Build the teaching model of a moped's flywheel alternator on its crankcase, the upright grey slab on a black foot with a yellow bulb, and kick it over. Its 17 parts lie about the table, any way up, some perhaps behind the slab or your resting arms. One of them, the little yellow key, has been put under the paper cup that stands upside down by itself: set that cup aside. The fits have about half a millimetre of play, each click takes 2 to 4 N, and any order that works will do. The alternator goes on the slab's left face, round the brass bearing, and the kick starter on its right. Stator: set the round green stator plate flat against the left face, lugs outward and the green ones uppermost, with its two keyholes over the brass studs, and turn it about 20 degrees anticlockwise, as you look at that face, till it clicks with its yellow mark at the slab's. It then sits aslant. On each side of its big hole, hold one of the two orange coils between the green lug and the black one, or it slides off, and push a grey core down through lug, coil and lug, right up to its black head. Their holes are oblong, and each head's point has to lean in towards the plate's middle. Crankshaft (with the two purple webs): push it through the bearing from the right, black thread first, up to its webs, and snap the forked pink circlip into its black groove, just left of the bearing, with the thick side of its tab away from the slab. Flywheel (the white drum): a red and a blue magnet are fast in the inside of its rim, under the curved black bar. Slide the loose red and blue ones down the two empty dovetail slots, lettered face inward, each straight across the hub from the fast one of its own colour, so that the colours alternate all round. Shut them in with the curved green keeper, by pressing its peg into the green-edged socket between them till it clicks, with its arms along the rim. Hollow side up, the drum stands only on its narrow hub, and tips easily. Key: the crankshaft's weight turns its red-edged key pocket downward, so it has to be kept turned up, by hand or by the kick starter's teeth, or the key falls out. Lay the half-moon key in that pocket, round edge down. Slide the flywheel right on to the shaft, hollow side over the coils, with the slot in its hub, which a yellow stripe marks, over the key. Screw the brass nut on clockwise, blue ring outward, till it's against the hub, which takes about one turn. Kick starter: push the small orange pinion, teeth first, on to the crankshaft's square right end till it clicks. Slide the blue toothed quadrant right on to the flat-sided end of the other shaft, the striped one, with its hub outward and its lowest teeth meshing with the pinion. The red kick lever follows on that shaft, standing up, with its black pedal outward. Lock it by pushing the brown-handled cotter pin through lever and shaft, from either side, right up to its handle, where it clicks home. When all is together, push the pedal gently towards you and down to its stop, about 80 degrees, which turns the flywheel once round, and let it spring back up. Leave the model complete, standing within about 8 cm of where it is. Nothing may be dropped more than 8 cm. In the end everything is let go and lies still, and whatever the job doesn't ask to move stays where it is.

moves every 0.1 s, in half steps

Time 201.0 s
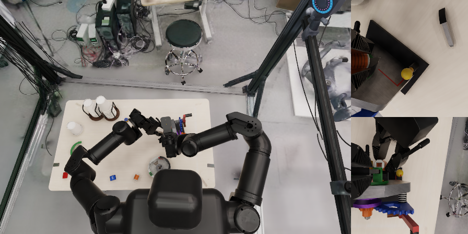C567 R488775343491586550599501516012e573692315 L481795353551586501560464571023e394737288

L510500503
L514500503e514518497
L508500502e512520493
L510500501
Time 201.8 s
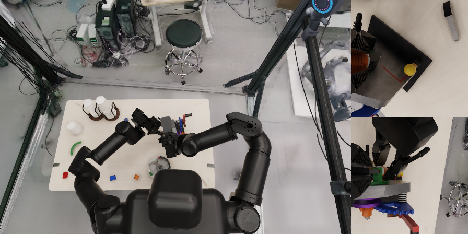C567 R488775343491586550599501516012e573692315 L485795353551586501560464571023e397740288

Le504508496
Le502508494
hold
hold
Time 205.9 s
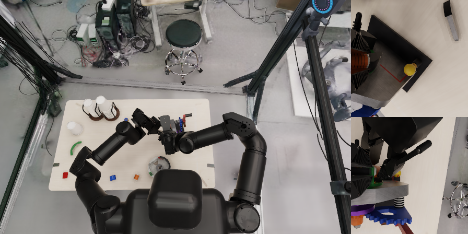C567 R487785348492587549599500516012e569697316 L485795353551586501560464571023e397741288

hold
hold
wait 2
R500500500500500500514
R500500500500500500506
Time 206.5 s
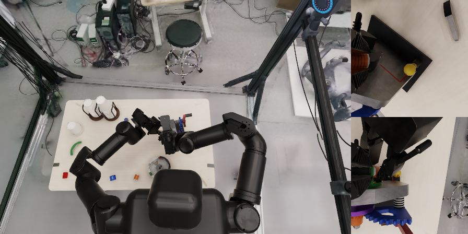C567 R487785348492587549599500516015e569697316 L485795353551586501560464571023e397741288

hold
hold
hold
hold
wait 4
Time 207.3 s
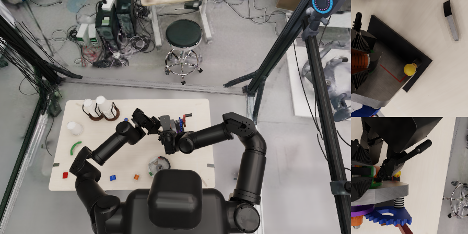C567 R487785348492587549599500516018e569697316 L485795353551586501560464571023e397741288

L500500500498500500514
L500500500498500500511
L500498500500500500508
hold
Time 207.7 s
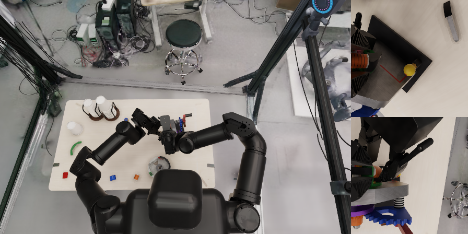C567 R487785348492587549599500516018e569697316 L485795353551586500560464572033e397741288

hold
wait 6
R500486492 L494488500
R503470482 L486476501
R503460478 L480464503504500498500
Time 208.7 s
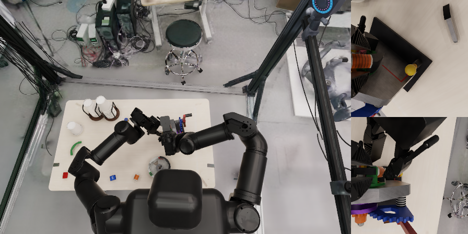C567 R487782346492587549599500517018e570696316 L483792353551586501560464571033e396740287

R503458480 L478460503508502496500
R501474488 L484470503518506495500
R500488498 L490484503529510492500
L492496500532512492500
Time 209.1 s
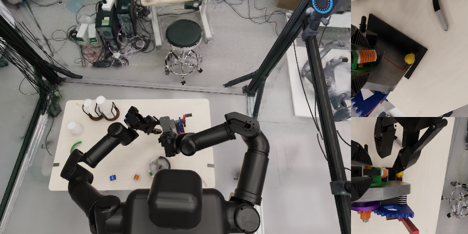C567 R487778344492587549599500517018e571694316 L480786355555583512561450562033e390737283

L490502501532512494500
L490508503532514496500
L486512505532514498500
L482516505532514502500
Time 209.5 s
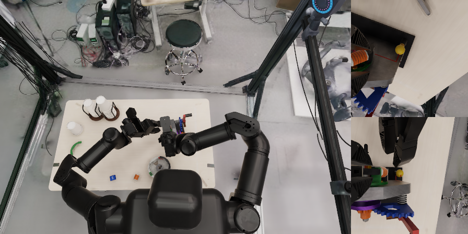C567 R487778344492587549599500517018e571694316 L477787357559576527565436541033e384736278

Re494488502 L480518507532516506500
Re494488502 L480522507530518510500
L477526509527518514500
L477530511525518517500
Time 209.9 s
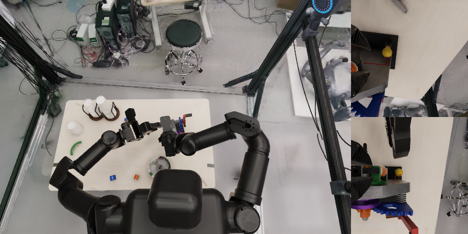C567 R487777344492587549599500516018e571692316 L473791359557574536574435517033e382734276

L475530511523518519500
L475528513519520523500
L473530515515520527500
L477528517511522527500
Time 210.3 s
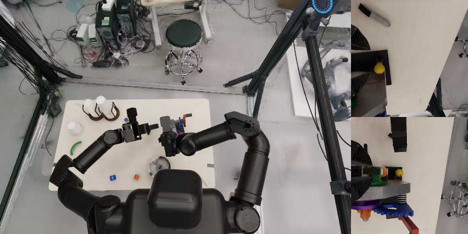C567 R487777344492587549599500516018e571692316 L468798362549578538585448498033e382733278

L479530515508522529500
L479530517504522528500
L481530515500522530500
L479528517498522530500
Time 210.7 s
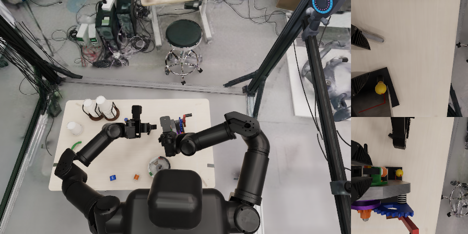C567 R487777344492587549599500516018e571692316 L463804364537587533593467482033e387732286

L481526515496522530500
L481526513494520530500
L485522511493518526500
L491514510493512518500e528480540
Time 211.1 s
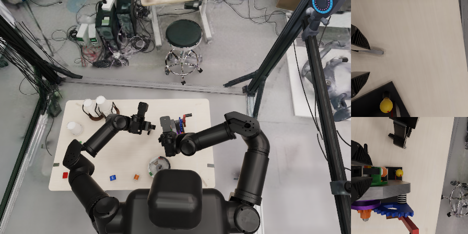C567 R487777344492587549599500516018e571692316 L460809366524594525594484470033e394730295

L492512508493512516500e528480538
L492514504493514518500
L494514504493514518500
L496508504495508512500
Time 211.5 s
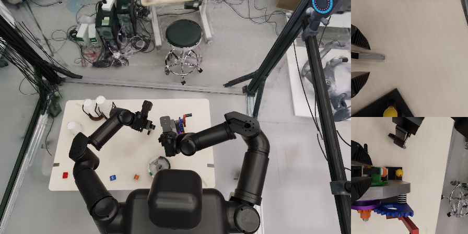C567 R487777344492587549599500516018e571692316 L459812367515597519592493462033e401727302

L496508504493510514500
L494514502489514519500
L500510502489514517500
L498504504494506508500
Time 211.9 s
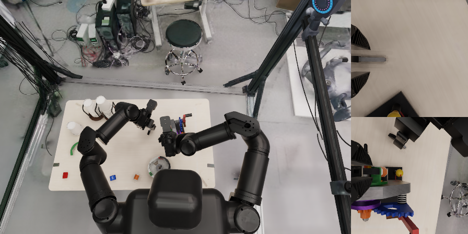C567 R487777344492587549599500516018e571692316 L458814367507599512589499455033e408725307

L496502502
hold
hold
hold
L500506500
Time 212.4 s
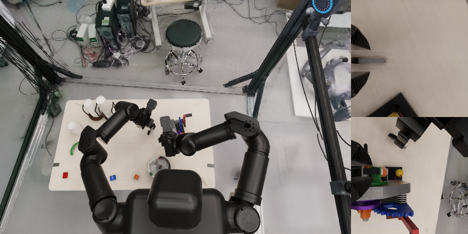C567 R487777344492587549599500516018e571692316 L458814368506599512589500455033e409724308

L500512500
L502516500
L504516500
L502516500
